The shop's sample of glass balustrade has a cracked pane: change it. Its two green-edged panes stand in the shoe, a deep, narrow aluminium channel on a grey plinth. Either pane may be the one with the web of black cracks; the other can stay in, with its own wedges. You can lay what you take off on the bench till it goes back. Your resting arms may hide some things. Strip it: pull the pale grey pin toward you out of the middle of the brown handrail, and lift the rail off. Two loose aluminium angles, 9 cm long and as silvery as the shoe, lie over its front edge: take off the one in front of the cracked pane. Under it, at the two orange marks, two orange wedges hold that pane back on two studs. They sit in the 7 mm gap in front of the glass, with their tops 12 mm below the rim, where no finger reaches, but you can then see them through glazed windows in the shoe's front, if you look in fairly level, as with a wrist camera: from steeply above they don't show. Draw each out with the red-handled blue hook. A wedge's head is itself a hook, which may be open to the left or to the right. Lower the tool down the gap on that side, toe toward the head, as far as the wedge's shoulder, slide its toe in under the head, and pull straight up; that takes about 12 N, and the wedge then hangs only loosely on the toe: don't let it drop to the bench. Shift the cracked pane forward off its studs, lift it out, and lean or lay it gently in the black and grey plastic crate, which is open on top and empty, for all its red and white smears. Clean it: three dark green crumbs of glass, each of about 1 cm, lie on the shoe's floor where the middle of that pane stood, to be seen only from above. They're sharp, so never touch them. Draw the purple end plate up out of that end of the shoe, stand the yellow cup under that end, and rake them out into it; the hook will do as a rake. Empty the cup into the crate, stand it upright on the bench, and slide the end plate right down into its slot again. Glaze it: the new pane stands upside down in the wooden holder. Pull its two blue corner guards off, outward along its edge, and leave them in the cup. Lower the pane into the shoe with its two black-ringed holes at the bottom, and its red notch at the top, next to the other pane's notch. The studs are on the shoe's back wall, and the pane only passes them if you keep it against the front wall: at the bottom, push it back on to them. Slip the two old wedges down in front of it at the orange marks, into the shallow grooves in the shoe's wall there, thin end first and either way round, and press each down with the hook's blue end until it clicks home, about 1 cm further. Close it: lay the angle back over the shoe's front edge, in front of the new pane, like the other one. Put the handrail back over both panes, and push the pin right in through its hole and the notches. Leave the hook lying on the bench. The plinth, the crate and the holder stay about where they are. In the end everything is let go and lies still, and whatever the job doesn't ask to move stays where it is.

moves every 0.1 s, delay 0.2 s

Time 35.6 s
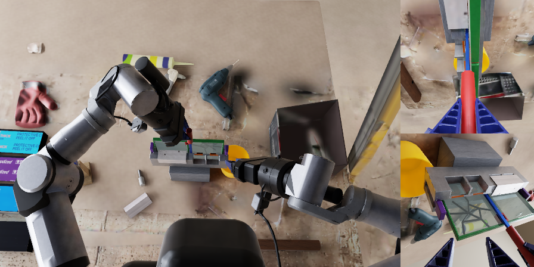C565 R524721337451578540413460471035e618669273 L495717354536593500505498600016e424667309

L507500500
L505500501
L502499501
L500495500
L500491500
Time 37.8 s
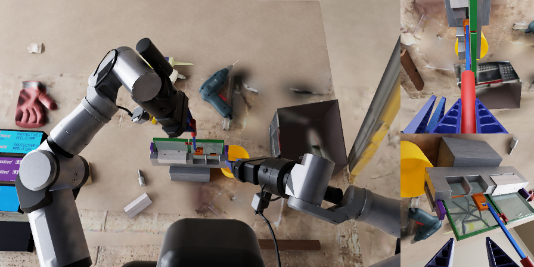C565 R524721337451578540413460471035e618669273 L497702354535594499505499600016e429657309

L502484497
L501488491
L501491485
L500495482e487491494
L500498481e486491493
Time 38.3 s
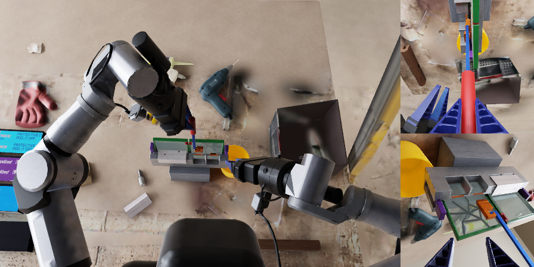C565 R524721337451578540413460471035e618669273 L497696350536593499506499600016e428655308

L498501480
L498501477
L494505475500503500490
L491509475500505500490
L488513477501507501490
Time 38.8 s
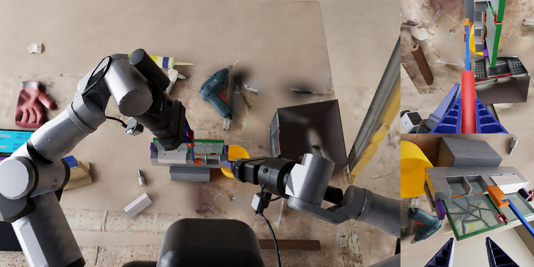C565 R524721337451578540413460471035e618669273 L496696339536593499507498600016e419653304

L488514478502509501490
L487515479502512501490
L486516480502514502490
L485516481502515502490
L485516480502516501490
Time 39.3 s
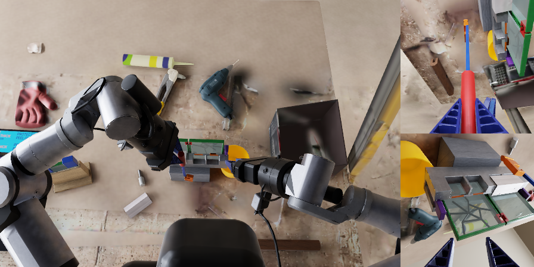C565 R524721337451578540413460471035e618669273 L489704329533594496526496597016e410656300

L484516480502516501490
L484515480502516501490
L484515481501516501490
L483515481501515502490
L483514480500514501490
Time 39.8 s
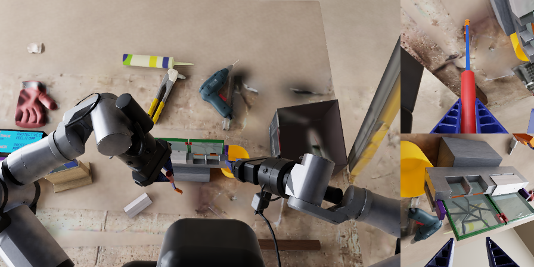C565 R524721337451578540413460471035e618669273 L481712319529595490554493584016e404659296

L483514480500515501490
L482514480499514501490
L482513480499514501490
L482513480499513501490
L482512480499513501490
